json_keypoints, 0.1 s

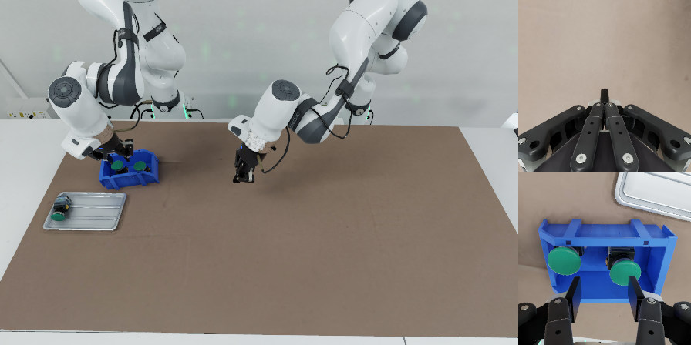R 431 -467 134, -23 -7 -97, 22 -98 2, 47. L 510 -81 136, 8 -36 -93, -97 -24 1, 0. Camera 1034 -24 881, -60 1 -80, 0 100 1
{"right": {"points": [457.6, -459.6, 250.5, 423.3, -434.7, 133.3, 437.9, -500.3, 134.4]}, "left": {"points": [500.5, -37.4, 247.4, 500.7, -83.4, 136.1, 520.1, -78.6, 136.0]}}

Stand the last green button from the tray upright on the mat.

{"right": {"points": [530.5, -541.3, 229.6, 474.5, -508.8, 120.5, 490.4, -589.7, 119.4]}, "left": {"points": [500.6, -37.8, 247.6, 500.8, -83.6, 136.3, 520.3, -78.8, 136.2]}}
